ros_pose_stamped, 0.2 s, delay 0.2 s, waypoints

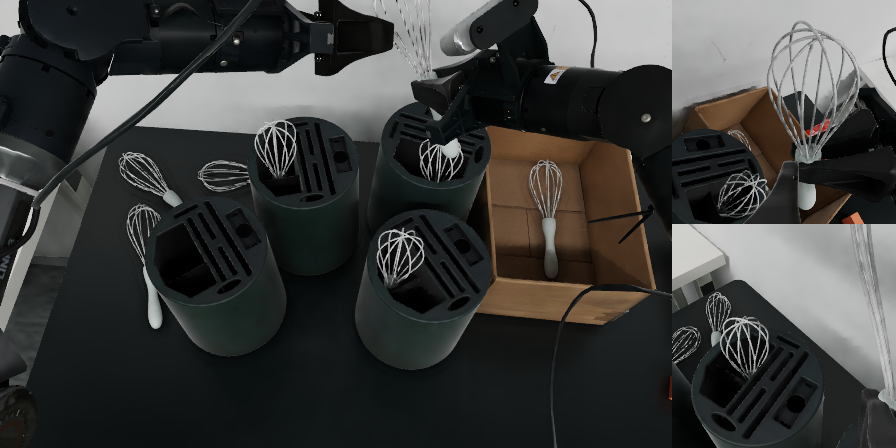R 482 0 379, 51 68 -52, 79 -61 -4, 14. L 447 80 470, 49 -80 -36, -58 -60 55, 76. Camera 86 44 800, 47 6 -88, 13 -99 0
right_pose: {position: {x: 0.4825, y: 0.0002, z: 0.3787}, orientation: {x: -0.787, y: -0.375, z: -0.433, w: 0.229}}
right_gripper: {position: 0.0135}
left_pose: {position: {x: 0.4470, y: 0.0800, z: 0.4697}, orientation: {x: 0.808, y: -0.160, z: 0.384, w: 0.417}}
left_gripper: {position: 0.0759}

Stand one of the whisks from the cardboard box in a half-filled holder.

right_pose: {position: {x: 0.4816, y: 0.0002, z: 0.3818}, orientation: {x: -0.787, y: -0.367, z: -0.438, w: 0.233}}
right_gripper: {position: 0.0077}
left_pose: {position: {x: 0.4955, y: 0.0750, z: 0.4693}, orientation: {x: 0.794, y: -0.117, z: 0.428, w: 0.415}}
left_gripper: {position: 0.0762}
